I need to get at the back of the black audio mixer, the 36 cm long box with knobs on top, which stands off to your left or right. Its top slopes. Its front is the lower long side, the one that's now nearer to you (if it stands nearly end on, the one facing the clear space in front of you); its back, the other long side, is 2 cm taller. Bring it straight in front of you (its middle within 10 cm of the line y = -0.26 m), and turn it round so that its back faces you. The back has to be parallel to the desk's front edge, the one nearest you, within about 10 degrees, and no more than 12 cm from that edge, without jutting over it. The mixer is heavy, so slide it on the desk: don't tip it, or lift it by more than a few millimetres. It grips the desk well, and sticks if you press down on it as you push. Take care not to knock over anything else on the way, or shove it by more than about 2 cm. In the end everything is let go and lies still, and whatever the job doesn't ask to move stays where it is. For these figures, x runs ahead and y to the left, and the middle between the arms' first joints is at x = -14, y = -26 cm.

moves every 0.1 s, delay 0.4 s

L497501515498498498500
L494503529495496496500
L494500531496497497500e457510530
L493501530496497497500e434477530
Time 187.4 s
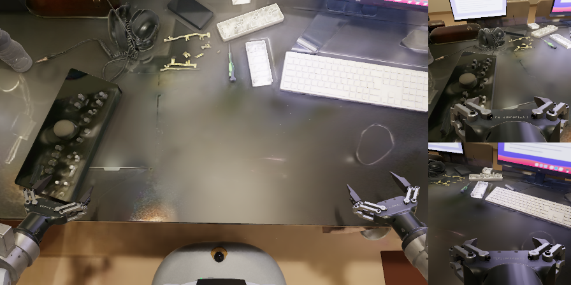C572 R590700293481558579596496527102e582661146 L419702294522559577596500472102e412652148

L492506530494497497500
L491508532493497497500
L494505520496498498500e460477530
L492504521496497499500e468484531
L492506527494496497500
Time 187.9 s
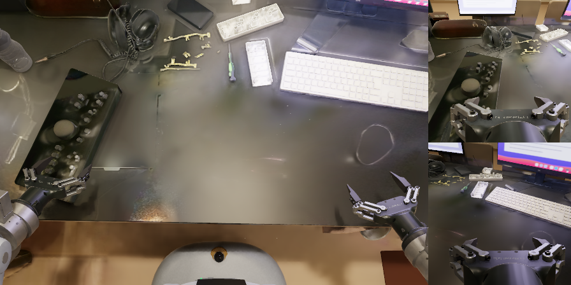C572 R590700293481558579596496527102e582661146 L417702309521564574597491479102e394652162

L490502537495496497500
L492503522497497498500e477483532
L492504522496497498500e477477533
L492506527494496497500
L487502537495496497500
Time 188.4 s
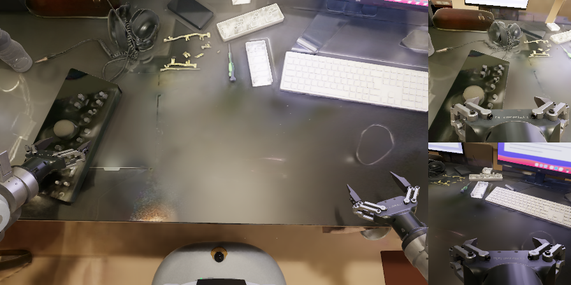C572 R590700293481558579596496527102e582661146 L415704323521570569598484486102e374643183

L491503522497497498500e483468535
L489503522496497499500e483455540
L492507526493497497500
L485503537494495498500
L487504522497497499500
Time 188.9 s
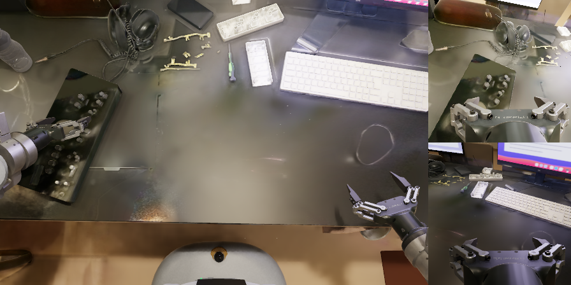C572 R590700293481558579596496527102e582661146 L412705337522573564597477494102e364628208

L487504521497497500500
L491507527494496497500
L488502537494496498500
L489505522496497499500
L490504522497497499500
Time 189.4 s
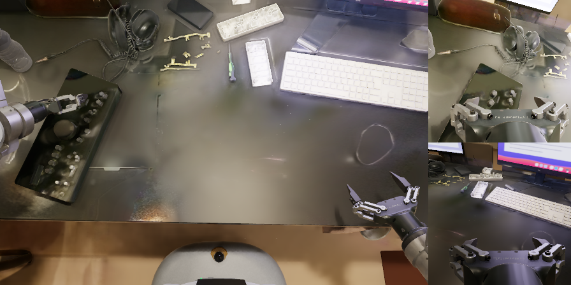C572 R590700293481558579596496527102e582661146 L410707349522577559596471501102e362605230

L492505528495496496500
L489501536495496497500
L488501525497497499500
L491502519498498499500
L494503517497498498500
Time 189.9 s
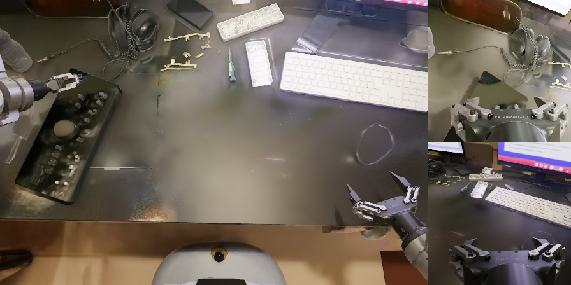C572 R590700293481558579596496527102e582661146 L408708365524582553594466510102e371592251

L494501518497498498500
L494500515498498499500
L495502512499498499500
L497501510
L497501507499499499500
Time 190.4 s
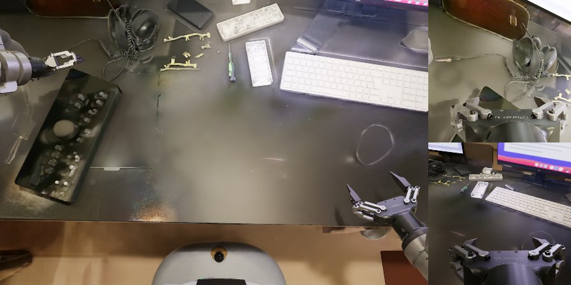C572 R590700293481558579596496527102e582661146 L405708375524584549592464516102e377592263

L498501506e508498510
L499501506499499500500e508498510
L497501506
L497501506499499500500
L499502503
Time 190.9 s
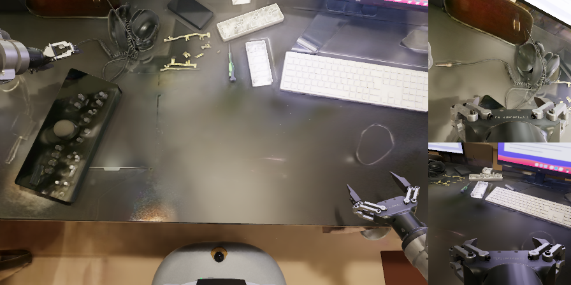C572 R590700293481558579596496527102e582661146 L404709379525584548591463518102e380592268

hold
hold
hold
hold
hold
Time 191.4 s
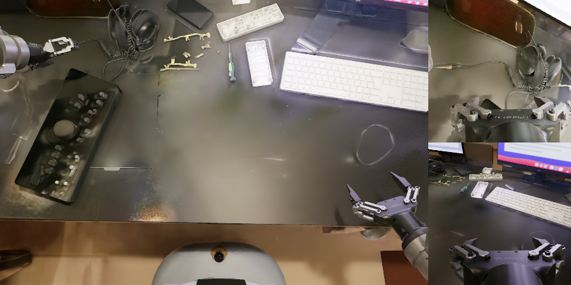C572 R590700293481558579596496527102e582661146 L404709381524585548591463520102e382593271

hold
L500513500
L500526501
L499536499
L498536500
L498526500
L497526501
L498530504
L498527500e503522506
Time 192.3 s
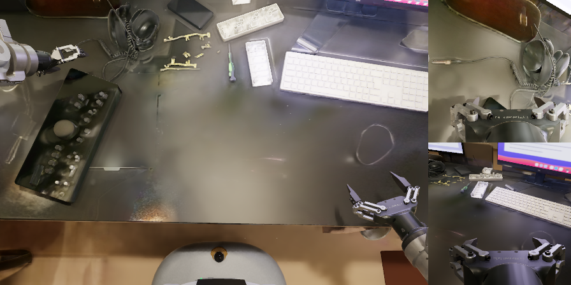C572 R590700293481558579596496527102e582661146 L404721381524584548591463519102e384598275

L501512494e496510497
L505500493
L509499491
L508498494
L507497495
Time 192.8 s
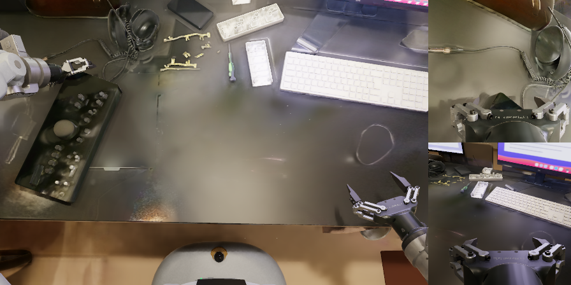C572 R590700293481558579596496527102e582661146 L404733381524585548591463520102e386606278

L508497495
L514497493499503499500
L520498491498505499500
L525497490497506499500
L528497489497507499500e499498499
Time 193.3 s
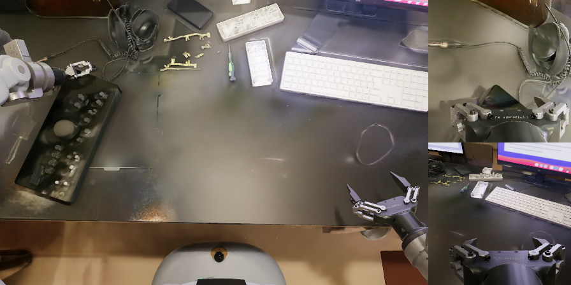C572 R590700293481558579596496527102e582661146 L407732378523584548591464520102e385604276

L529497488497508498500e499498499
L529498487498508498500
L529498486497508499500
L529497486497508498500
L529497485497508498500
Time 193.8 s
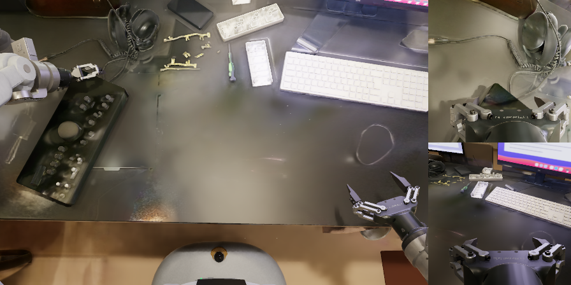C572 R590700293481558579596496527102e582661146 L414731374527586543593465513102e384602276

L527497485497508499500
L527497484497508499500
L527497483497508499500
L527498484497508499500e509488507
L529498484497507499500e511488509
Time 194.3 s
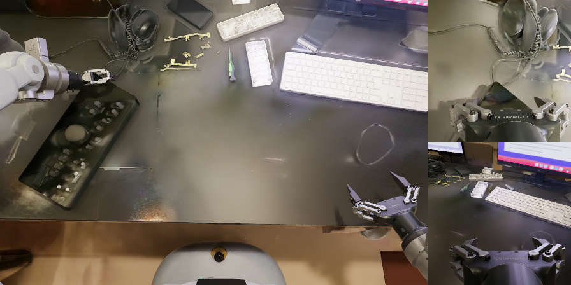C572 R590700293481558579596496527102e582661146 L424729369531587537594465503102e385600276

L529497484497507499500
L528496485497508499500
L527496485497508499500
L527496486497508499500
L526496487497507499500e513489509
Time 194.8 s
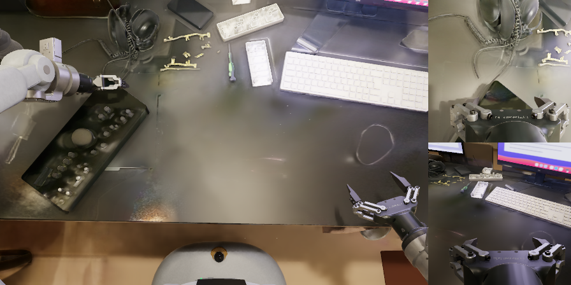C572 R590700293481558579596496527102e582661146 L433728363534589531594466493102e389596278

L523496488497506499500e514488509
L520496489498505499500
L513497493499503499500
L512498493499503499500
L513498493499503499500e511491506
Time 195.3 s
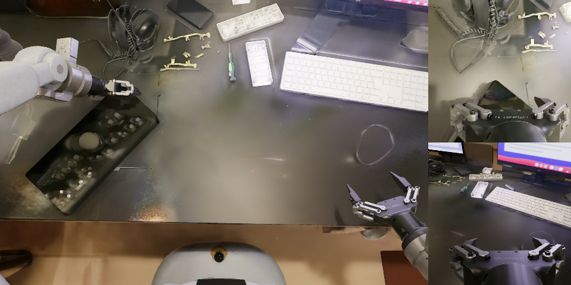C572 R590700293481558579596496527102e582661146 L443727357536590522593467483102e393592281

L515498492498503499500e513490507
L515498491498503498500
L513498492499503498500
L513498492499503499500
L512498492e511491506
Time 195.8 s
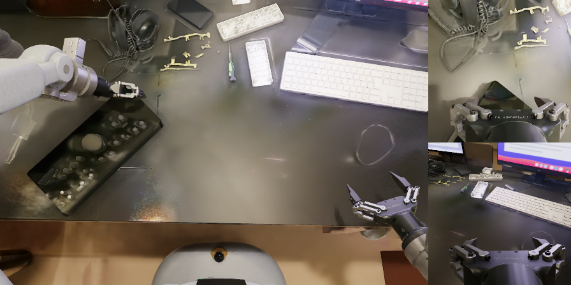C572 R590700293481558579596496527102e582661146 L445726356536591520593468480102e396589283

L511499493e510492505
L508499494
L507499495
L507499495
L507499495
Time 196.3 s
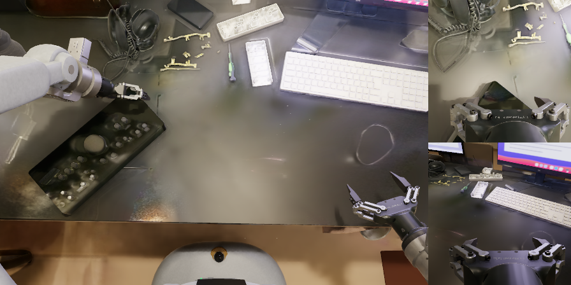C572 R590700293481558579596496527102e582661146 L447726355536591520592468478102e399587284

L506500495
L506500495
L505500496
L505500496
L505500496
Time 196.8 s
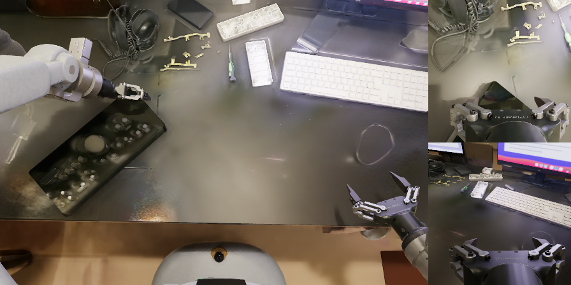C572 R590700293481558579596496527102e582661146 L448725354537591519592467478102e400586285

L505500496
L504500496
L504500496
L504500496
L504500496
L504500496
L504501496
L504501496
L504501496
L504501496
L504501496
L496491509499506502500
L488482521500512504500
L476471517503514506500
L466467503505514508500e507470492
L467479487503512507500e505470489
L469493478502510507500
L470501473502509506500
L481499484501506503500
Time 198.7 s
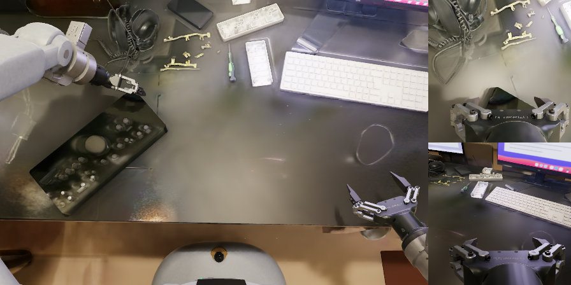C572 R590700293481558579596496527102e582661146 L442716356535593513587473460102e403582285

L482499485501506503500e502489495
L475499482502508505500e501486492
L469500475502510506500
L481499485502506503500
L481499485502505503500
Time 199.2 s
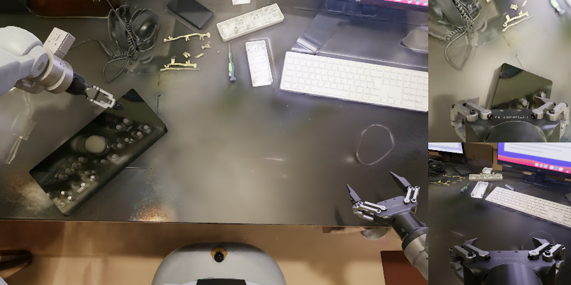C572 R590700293481558579596496527102e582661146 L432714346530595510581480445102e402573279

L476499481502509505500
L470500475502509506500
L482499485502505503500
L481499485502506503500
L475499482502509505500
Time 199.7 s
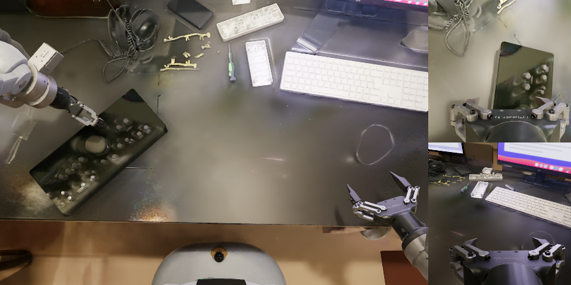C572 R590700293481558579596496527102e582661146 L420715334524597508573488433102e400568275

L471499476502509505500
L482499485502506503500e490496486
L481499485502506504500e490497486
L476499482502508505500
L472499477502509505500
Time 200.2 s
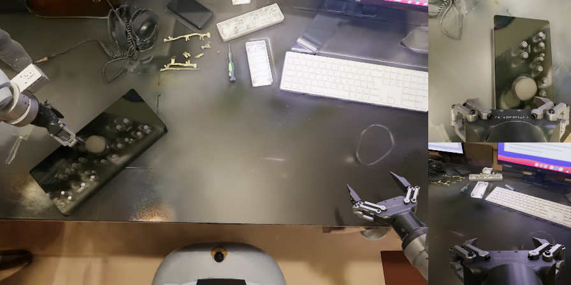C572 R590700293481558579596496527102e582661146 L409715323519598507563493422102e397564269

L481500486502506503500
L481499486502506503500
L476499482503509504500
L473499477502508505500
L482500485501505503500
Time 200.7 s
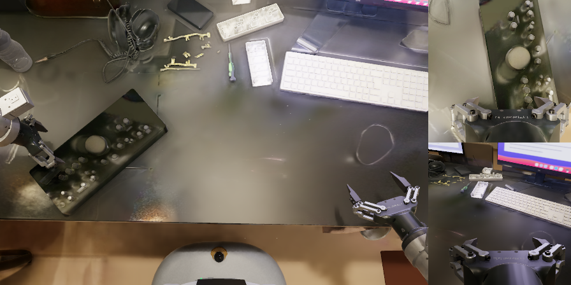C572 R590700293481558579596496527102e582661146 L399715312513599506551499414102e394561263

L485499490502505503500e494498488
L484498491503505503500e494498488
L486499490502504502500
L487500493501504502500
L489499496502503502500
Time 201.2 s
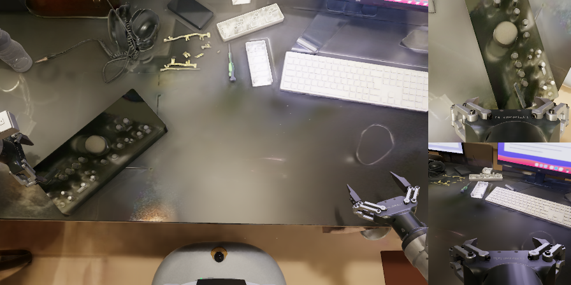C572 R590700293481558579596496527102e582661146 L390715303508599507540503408102e393558259

L490499498502502502500
L492499498501502502500
L492498500
L492498500502502501500
L492499500502502501500
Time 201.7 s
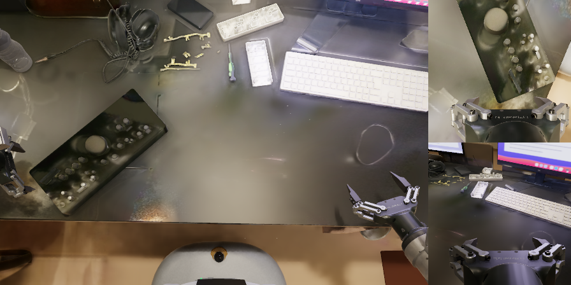C572 R590700293481558579596496527102e582661146 L386715299507600507535504406102e392557256

L492499499502502501500
L494499502
L496499503
L497499504
L497499504
